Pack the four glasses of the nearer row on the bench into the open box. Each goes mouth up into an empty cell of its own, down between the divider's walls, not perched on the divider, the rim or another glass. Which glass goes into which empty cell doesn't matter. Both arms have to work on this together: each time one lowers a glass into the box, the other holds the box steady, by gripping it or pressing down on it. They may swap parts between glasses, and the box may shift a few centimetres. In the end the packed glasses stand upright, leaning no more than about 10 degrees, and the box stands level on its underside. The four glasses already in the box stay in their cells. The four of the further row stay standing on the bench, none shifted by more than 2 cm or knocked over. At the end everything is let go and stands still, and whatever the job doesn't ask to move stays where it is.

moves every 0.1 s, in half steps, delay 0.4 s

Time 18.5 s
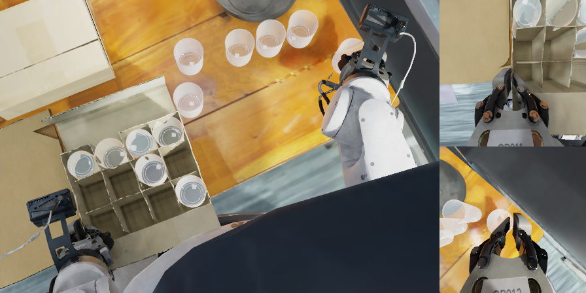C580 R562759338523573565593504463004e567703220 L439761263481585549594500535002e459667164

R419452432500470502496e498476431
R413448456497450504496
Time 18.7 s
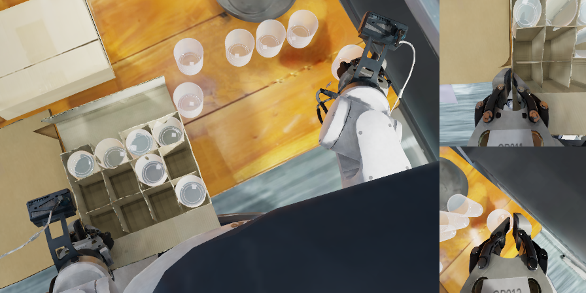C580 R560757330523572565593503463004e567701214 L439761263481585549594500535002e459667164

R418442473500444500496
R415438478502444500496
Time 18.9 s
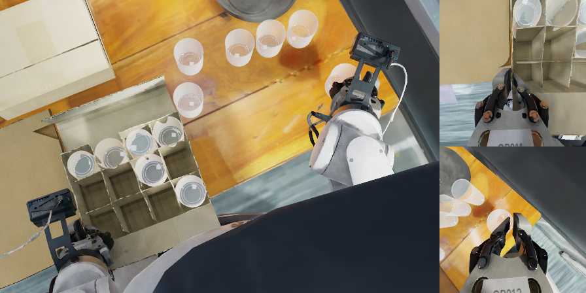C580 R556754324523572566594503465004e567700207 L439761263481585549594500535002e459667164

R409444477502444500496
R405448476502444500496
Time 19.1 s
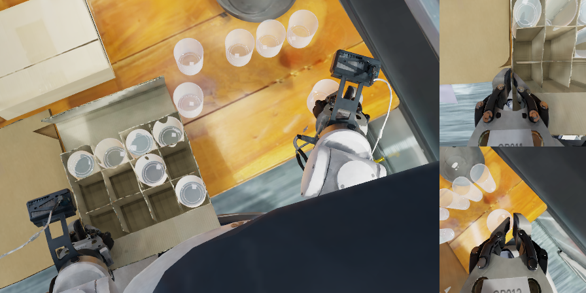C580 R545748316509573568599504483004e569698201 L439761263481585549594500535002e459667164

R398458477502442500496
R396466477504444501497
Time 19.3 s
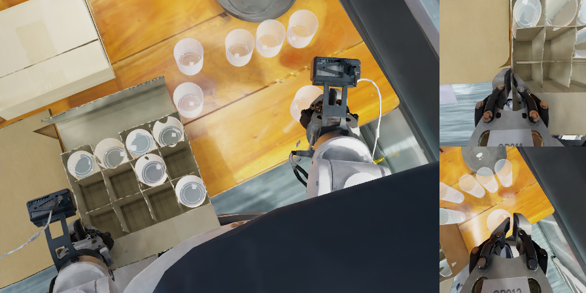C580 R538744315498573568600503499004e573697200 L439761263481585549594500535002e459667164

R393482474504444501497
R391490472502444500497
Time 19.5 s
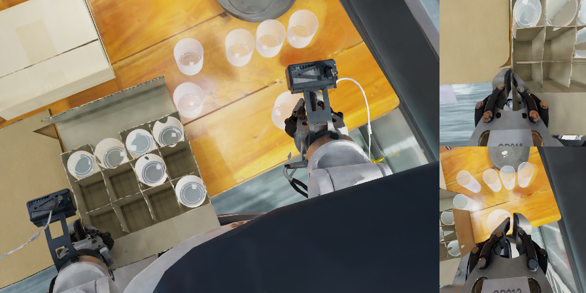C580 R529739312484573566598503520004e577698201 L439761263481585549594500535002e459667164

R394502470500444500497
R392508470500444500497
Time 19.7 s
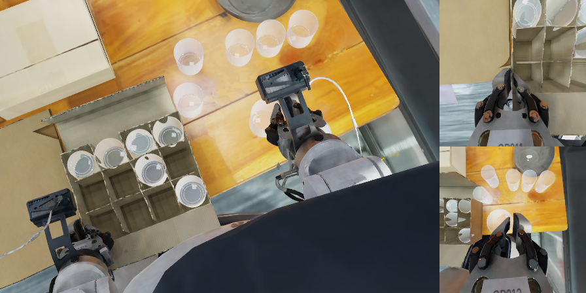C580 R518735309470573562592503540004e580699205 L439761263481585549594500535002e459667164

R410516471502452498497
R425518474502460500497
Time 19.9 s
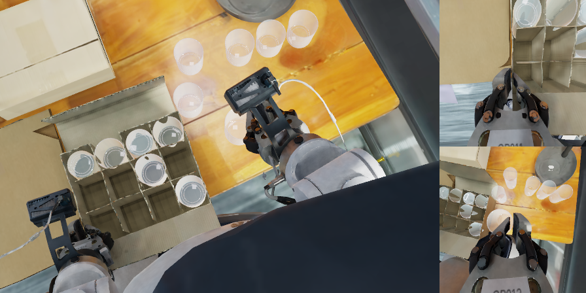C580 R504733305455572552578503562004e581700211 L439761263481585549594500535002e459667164

R449518480500472500497
R466514488500484500497
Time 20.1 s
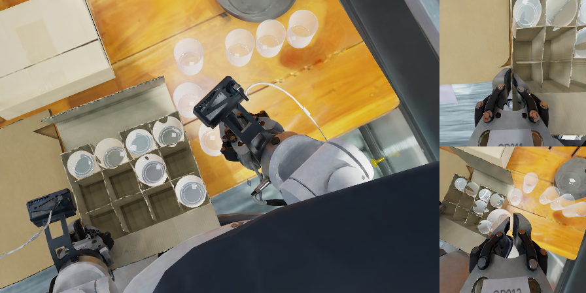C580 R493734301445572542563504577004e580702217 L439761263481585549594500535002e459667164

R481508492500492500497
R491502496
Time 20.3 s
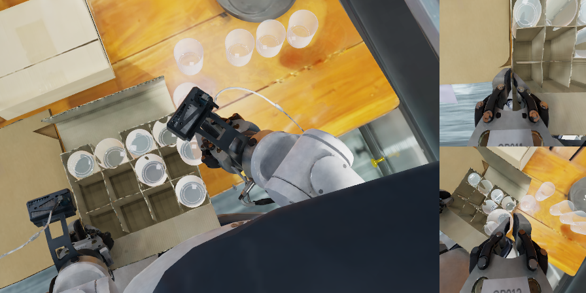C580 R487736299441572535554503584004e579702221 L439761263481585549594500535002e459667164

R496498501
hold
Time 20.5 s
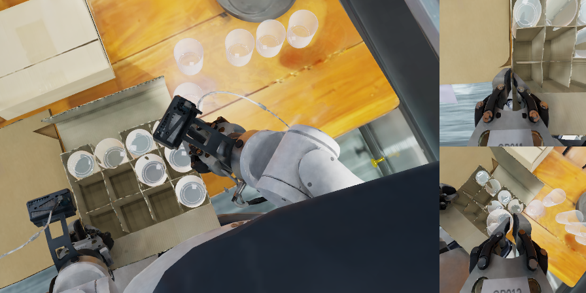C580 R482737297438572530547503588004e578703223 L439761263481585549594500535002e459667164

hold
hold
